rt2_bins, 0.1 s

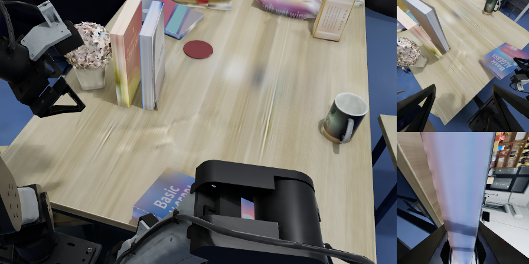R 98 -31 58, 90 -18 -40, 39 -6 92, 30. L 190 253 245, 49 -42 -76, -64 -77 1, 98. Camera -230 -61 696, 66 12 -75, 26 -96 8

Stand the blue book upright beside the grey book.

0 128 128 130 128 127 129 255 128 128 128 128 128 128 1
